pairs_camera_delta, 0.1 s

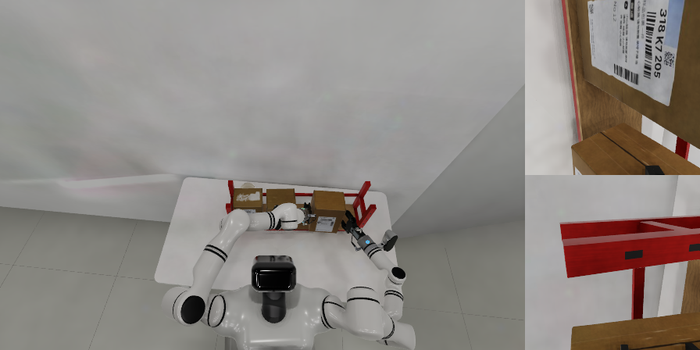R 363 187 1251, -38 -58 72, 1 77 63, 62. L 215 168 1261, 39 5 92, 4 -100 4, 0. Camera 1331, -1 -55 -83

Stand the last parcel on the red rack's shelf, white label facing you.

R: position x=-10 y=-17 z=+20 rotation rx=+3.9 ry=+3.6 rz=+3.0 | L: position x=+15 y=-12 z=+16 rotation rx=+3.6 ry=-1.4 rz=-1.1
